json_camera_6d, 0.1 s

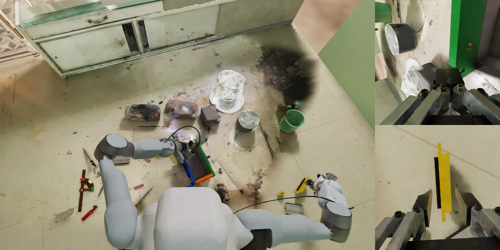R 790 394 1359, 16 21 96, 74 62 -26, 35. L 70 132 1398, 66 -2 75, -62 55 55, 0. Camera 1509, 2 -41 -91
{"right": {"position": [0.790, 0.394, 1.359], "rotation": [0.656, -0.752, 0.061, 0.738, 0.623, -0.258], "gripper": 0.035}, "left": {"position": [0.070, 0.132, 1.398], "rotation": [0.426, 0.832, -0.355, -0.622, 0.555, 0.553], "gripper": 0.000}}

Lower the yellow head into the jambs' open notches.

{"right": {"position": [0.794, 0.398, 1.360], "rotation": [0.657, -0.751, 0.066, 0.739, 0.623, -0.258], "gripper": 0.036}, "left": {"position": [0.070, 0.132, 1.398], "rotation": [0.427, 0.832, -0.355, -0.622, 0.555, 0.552], "gripper": 0.000}}
